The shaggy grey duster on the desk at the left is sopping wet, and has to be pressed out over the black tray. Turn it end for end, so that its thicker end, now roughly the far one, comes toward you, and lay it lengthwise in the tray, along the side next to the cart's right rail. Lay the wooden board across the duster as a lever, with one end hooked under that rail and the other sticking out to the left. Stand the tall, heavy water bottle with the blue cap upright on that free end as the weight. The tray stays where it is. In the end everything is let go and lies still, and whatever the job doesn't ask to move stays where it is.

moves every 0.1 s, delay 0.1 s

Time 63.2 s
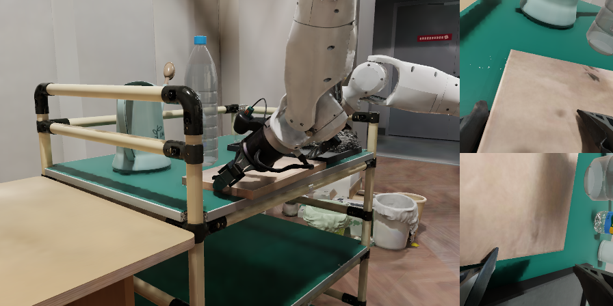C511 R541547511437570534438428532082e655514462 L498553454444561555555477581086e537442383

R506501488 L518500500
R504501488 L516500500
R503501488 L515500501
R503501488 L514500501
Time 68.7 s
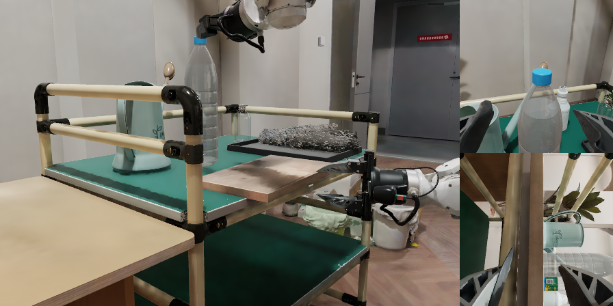C511 R544555454403501526499400501053e679520432 L490477492451521585586498550077e545414380

L494496513
L495497510501501501500
L498497508
L498499507
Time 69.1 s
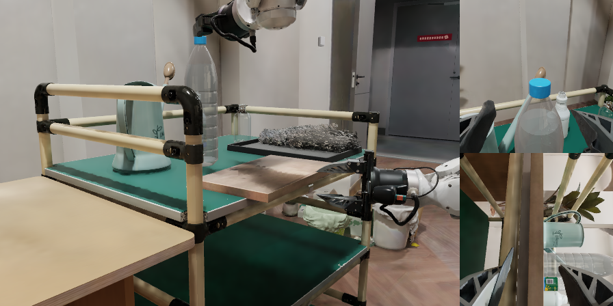C511 R544555454403501526499400501053e679520432 L488476497452519586587499549074e544417382

L498498508501500501500
L498499508
L497499507500501501500
L498499507
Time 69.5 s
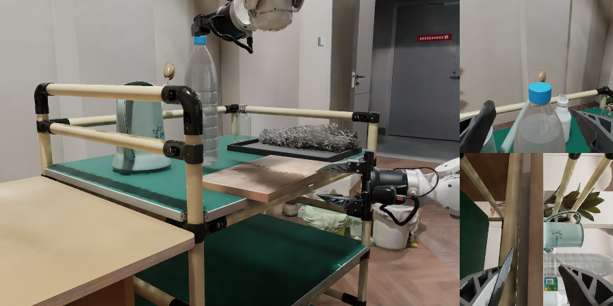C511 R544555454403501526499400501053e679520432 L486475499452518586588500548074e544419384

L499499504
L501499502
hold
hold
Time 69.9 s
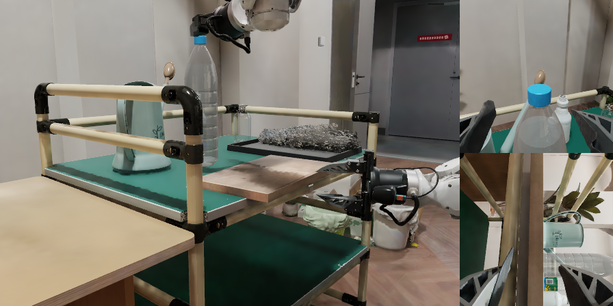C511 R544555454403501526499400501053e679520432 L486475501453518586588501548074e544419386

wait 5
R497500501 L499500503501500500494
R495500501 L497501506501500500494
R489499503 L495504513500500500493
R485500504 L493505518
R482500506500499501495 L492505520500500500493
